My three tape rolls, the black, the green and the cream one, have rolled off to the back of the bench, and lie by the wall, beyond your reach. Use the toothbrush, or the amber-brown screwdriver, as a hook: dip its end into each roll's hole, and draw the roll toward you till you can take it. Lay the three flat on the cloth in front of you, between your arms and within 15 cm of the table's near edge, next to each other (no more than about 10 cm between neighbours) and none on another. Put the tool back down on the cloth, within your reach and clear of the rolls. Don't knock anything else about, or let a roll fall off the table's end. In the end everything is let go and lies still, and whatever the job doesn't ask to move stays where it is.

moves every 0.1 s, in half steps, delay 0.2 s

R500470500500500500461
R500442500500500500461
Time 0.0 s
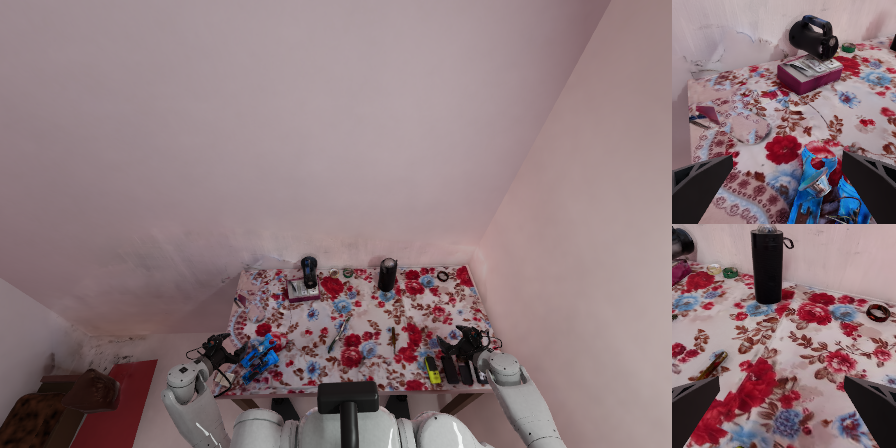C548 R600780370466557575591501541089e617715248 L400780366534557575592498460090e426770260

R500424502502500500475
R502422502502500500493
R502452502
R502484502
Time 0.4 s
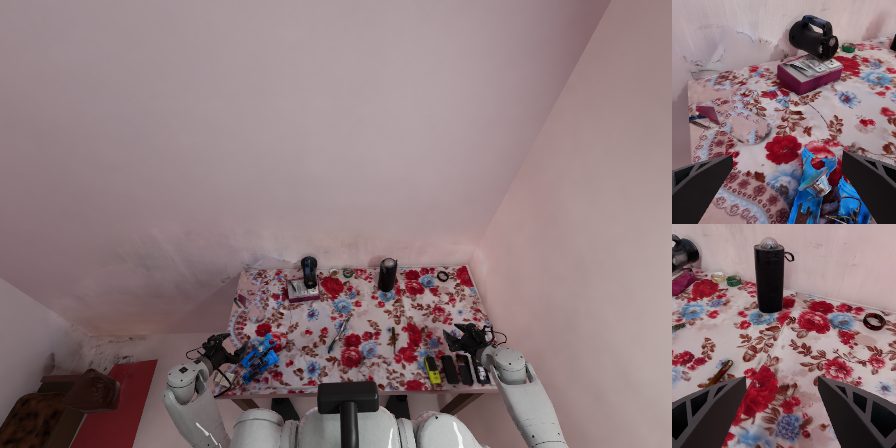C548 R600770369466557574591502541051e616715245 L400780366534557575592498460090e426770260

hold
hold
R502500502e502498502
R507504510500500494500e505494510
R512508521499500486500e512486523
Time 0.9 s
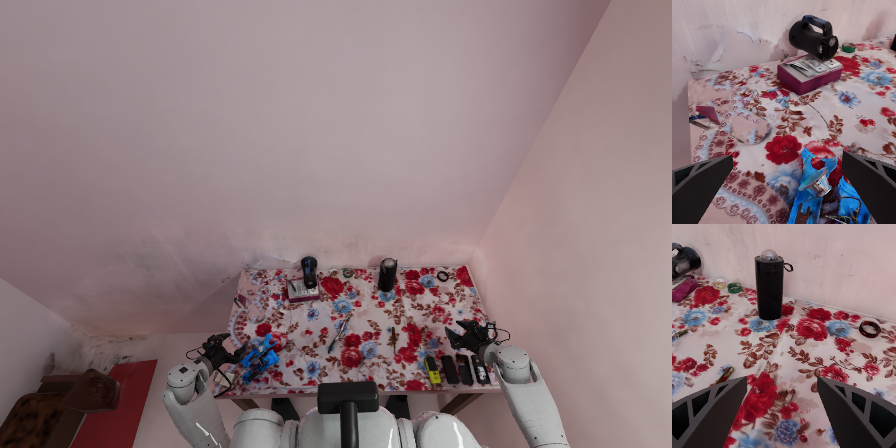C548 R600766370466557575591501541051e616714245 L400780366534557575592498460090e426770260

R515512533501500482500e519478535
R515516543500498478500e522474548
R512520553502498474500e525472560
R503520568504496472500e524474574
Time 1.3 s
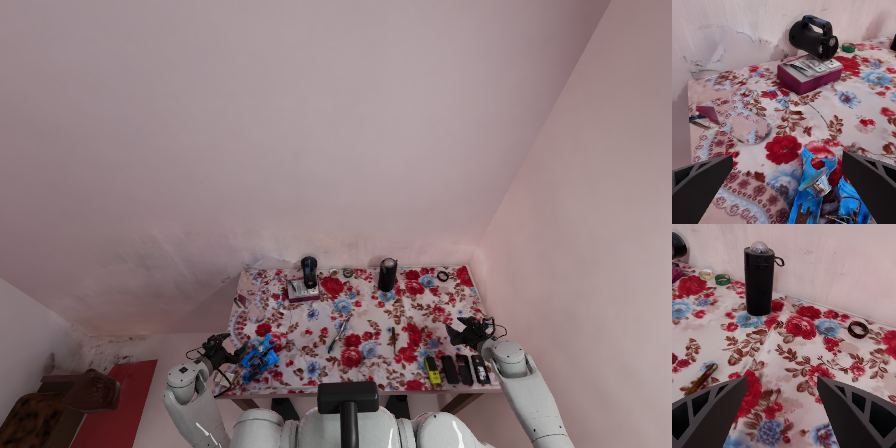C548 R603768375472560575591492540051e618711250 L400780366534557575592498460090e426770260

R492524577506492469500e523478586
R477524586510490469500e518484599
R455530590512490473500e510492608
R431536594514488477500e501506614
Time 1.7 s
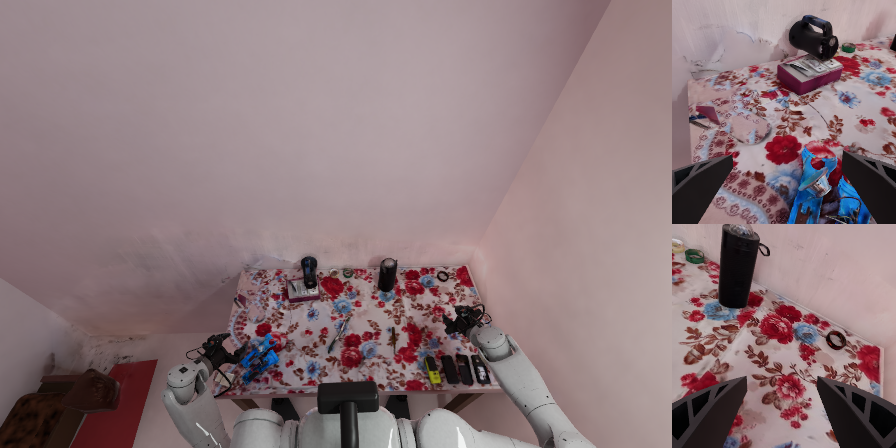C548 R604772389484561577586471541051e622707265 L400780366534557575592498460090e426770260

R405542594517486481500e491522619
R381548590519486486500e479538620
R358554577520486494500e467554617
R338558561522488500500e454570608
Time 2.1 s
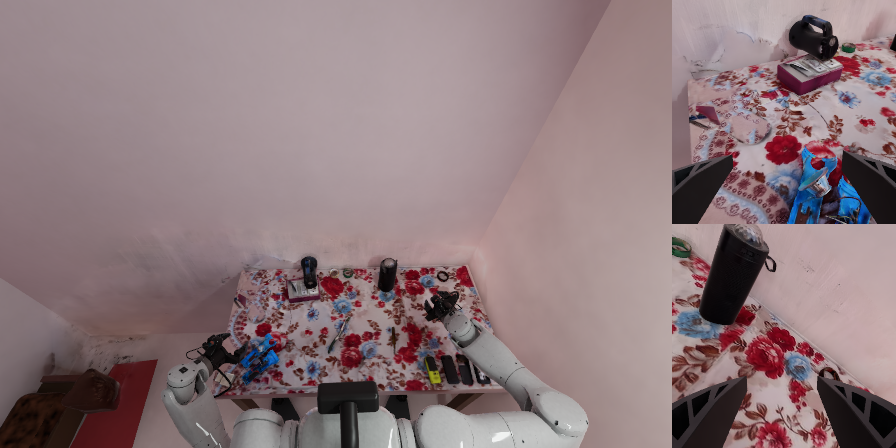C548 R590779408488554584577451542051e622709287 L400780366534557575592498460090e426770260

R323560540521492508500e441586595
R313562519519496517500e430598580
R313558500520500523500e419606562
R318556478516506527500e409612543
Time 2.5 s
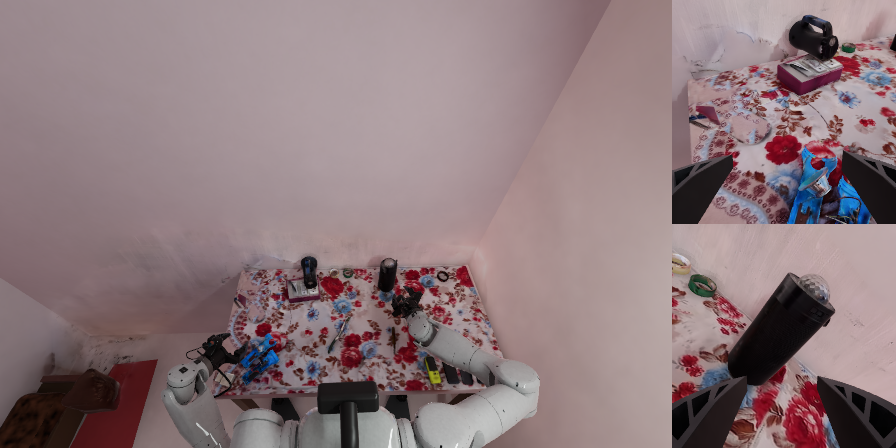C548 R559789420483539591575446537051e612724308 L400780366534557575592498460090e426770260

R328550459510512529500e402612524
R341546442507516534500e396608504
R358540433505520536500e393602486
R378540421501526534500e392592472
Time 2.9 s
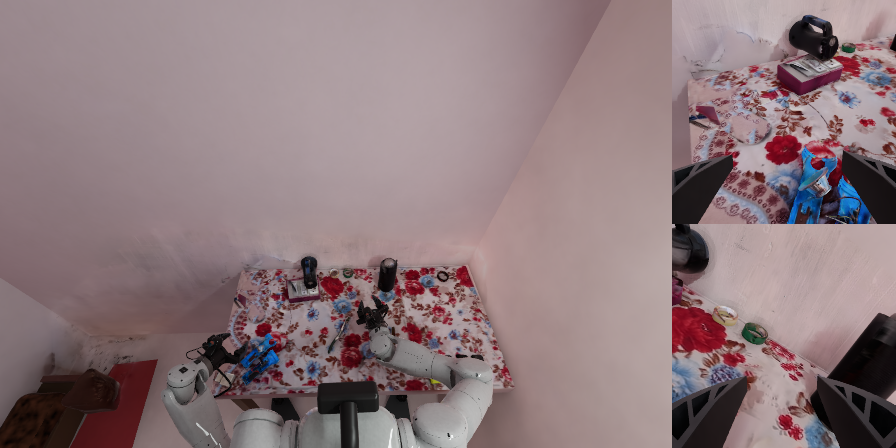C548 R524799415485525596587457525051e594746316 L400780366534557575592498460090e426770260

R393536414494528533500e391582460
R409532411490530531500e396568450
R427528409488532529500e399556446
R437526411488532525500e407542445
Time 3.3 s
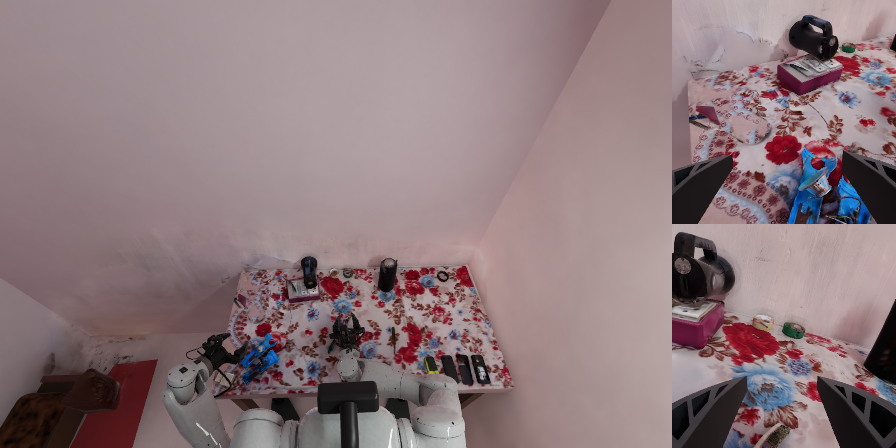C548 R504806401496522598596475509051e575762311 L400780366534557575592498460090e426770260

R449524416486530521500e416532446
R458520421485528519500e428522449
R469516430487524515500e438514457
R474512444489518513500e451508464
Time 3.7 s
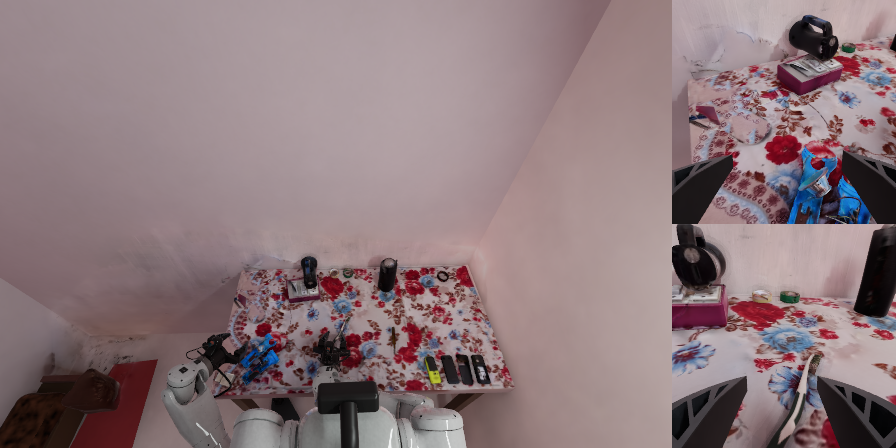C548 R491812381516532593599494485051e555772299 L400780366534557575592498460090e426770260

R483508459491514509500e464504475
R490504475494510504500e477502486
R493502490e490500495
hold
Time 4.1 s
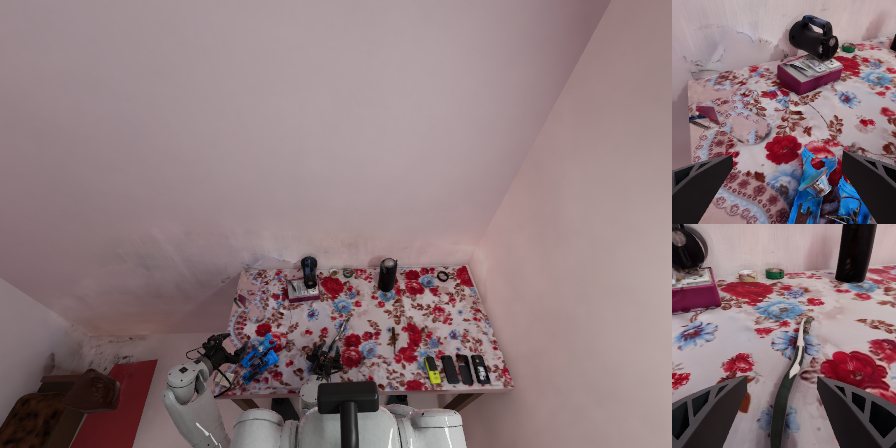C548 R487814371525540588596499473051e546774293 L400780366534557575592498460090e426770260

hold
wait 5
R503516508500500500495
R505534516500500500495
R508542521e491502489
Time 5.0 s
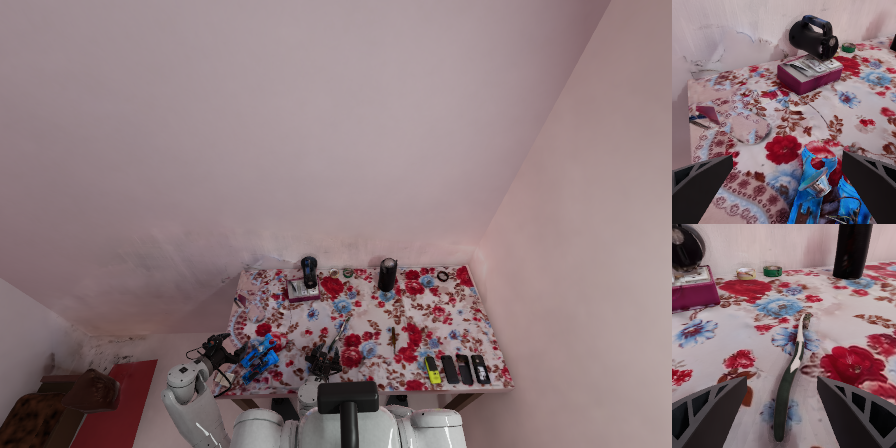C548 R486814371526540588596500472050e544774292 L400780366534557575592498460090e426770260

R506540522e485502483
R505526508498500500460
R502508502498500500460
R500502500500500500469
